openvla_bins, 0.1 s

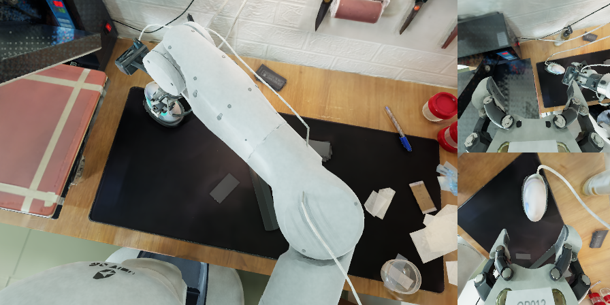R -140 -127 705, -27 9 96, 64 -73 25, 97. L -315 -292 502, 19 -22 96, 94 33 -11, 126. Camera 774, 0 -31 -95

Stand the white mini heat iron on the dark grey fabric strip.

127 126 128 128 128 128 198 128 128 128 128 128 128 255
